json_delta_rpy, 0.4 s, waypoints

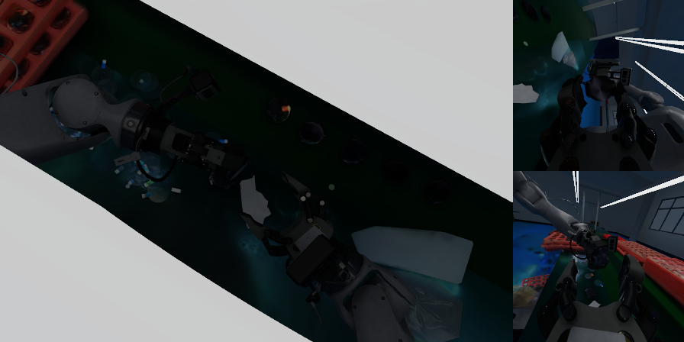R 364 -16 236, 20 94 27, 95 -26 17, 78. L 387 44 218, 17 -99 0, -17 -3 99, 52. Camera 249 -72 933, 20 11 -97, 51 -86 0

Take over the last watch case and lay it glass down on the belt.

{"right": {"position": {"x": -21.0, "y": -59.6, "z": 7.4}, "rotation": {"roll": -0.6, "pitch": 0.2, "yaw": -0.2}, "grip": 0.66}, "left": {"position": {"x": 26.8, "y": 32.8, "z": -16.1}, "rotation": {"roll": 12.2, "pitch": -2.0, "yaw": 1.6}, "grip": 0.25}}
